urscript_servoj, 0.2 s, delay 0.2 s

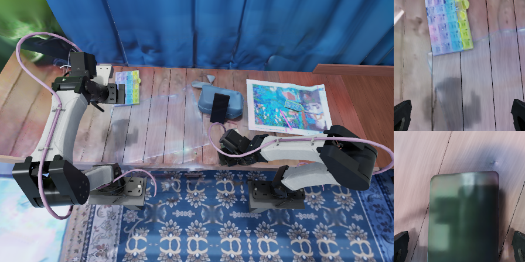R joints 58 75 23 -20 15 36, 157 -142 24, 39 12 -91, 32 -95 1, 90. L joints 6 64 61 -53 3 5, 288 328 229, 56 -1 -83, -1 -100 0, 89. Camera -189 20 854, 47 -1 -88, 2 -100 2
servoj([1.0132, 1.3071, 0.4068, -0.3453, 0.2672, 0.6352]) # right
rq_move(0) # right
servoj([0.0973, 1.1229, 1.0650, -0.9250, 0.0568, 0.0840]) # left
rq_move(2) # left

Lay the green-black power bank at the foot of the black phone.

servoj([0.9957, 1.3497, 0.3790, -0.2655, 0.2537, 0.6181]) # right
rq_move(0) # left
